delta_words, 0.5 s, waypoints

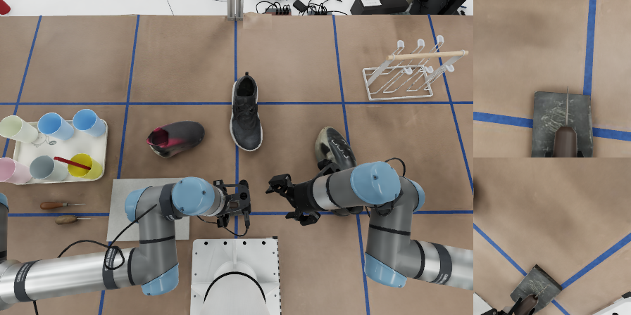R 119 731 74, -46 89 -3, 62 29 -73, 88. L -27 820 77, 20 98 3, 11 1 -99, 27. Camera 859, 1 96 27, 100 -1 0

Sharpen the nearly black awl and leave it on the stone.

R right 0 close 1 L left 1 up 9 tipaway 0 open 12
